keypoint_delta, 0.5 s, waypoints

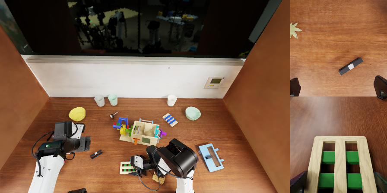R -63 873 231, -89 45 -3, -4 0 100, 66. L -319 685 300, -2 87 49, 100 1 3, 79. Camera 886, 2 73 69, 100 -3 0

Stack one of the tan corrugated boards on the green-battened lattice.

R500501500501501484499501513 L500500500504500500495500500
